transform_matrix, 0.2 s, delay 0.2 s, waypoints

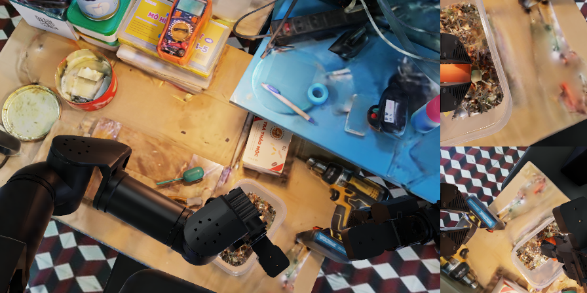R 302 -239 225, -10 15 -98, 82 58 1, 22. L 230 -24 46, 0 0 -100, -83 56 0, 27. Camera 159 -6 1108, 23 9 -97, 34 -94 0
right matrix: -0.568 0.818 -0.096 0.302 0.805 0.576 0.145 -0.239 0.174 0.005 -0.985 0.225; gripper: 0.022
left matrix: -0.558 -0.830 -0.002 0.230 -0.830 0.558 0.001 -0.024 0.000 0.002 -1.000 0.046; gripper: 0.027

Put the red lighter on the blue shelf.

right matrix: -0.565 0.819 -0.095 0.301 0.807 0.573 0.143 -0.239 0.171 0.004 -0.985 0.225; gripper: 0.023
left matrix: -0.548 -0.836 0.001 0.233 -0.836 0.548 -0.002 -0.024 0.001 -0.002 -1.000 0.117; gripper: 0.000
